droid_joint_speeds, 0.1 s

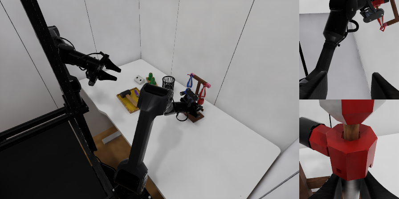R joints 27 126 -64 56 -49 -29, 510 -186 93, 92 -21 -33, -22 -98 0, 18. L joints -87 54 -42 74 40 118, 157 32 326, 63 -70 -34, 77 56 29, 41. Camera -83 -512 696, 46 59 -67, 79 -61 0

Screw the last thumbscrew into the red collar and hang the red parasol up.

[-0.04, 0.08, -0.10, -0.02, 0.03, -0.01, 1.00, 0.00, 0.00, 0.00, 0.00, 0.00, 0.00, 0.59]
